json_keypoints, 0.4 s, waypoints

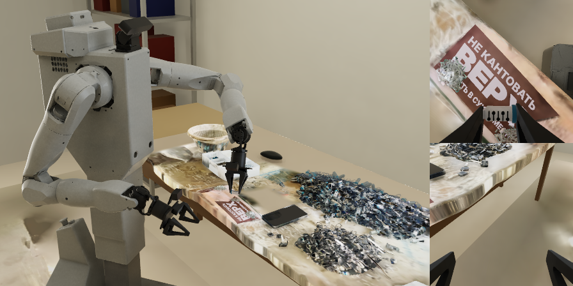R 444 -239 42, 93 3 -36, 3 -100 -2, 89. L 522 -6 87, 4 -40 -92, -100 -8 -1, 30. Base. Camera 1045 -1594 886, -33 88 -34, 93 36 0
{"right": {"points": [331.5, -242.7, 85.0, 442.1, -184.6, 43.1, 445.0, -293.4, 41.1]}, "left": {"points": [517.4, 42.1, 197.4, 496.9, -7.7, 87.3, 547.0, -3.5, 87.6]}, "base": [0.0, 0.0, 0.000]}

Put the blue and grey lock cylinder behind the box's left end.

{"left": {"points": [478.5, 171.9, 206.1, 478.3, 136.7, 91.0, 497.5, 142.4, 90.9]}}
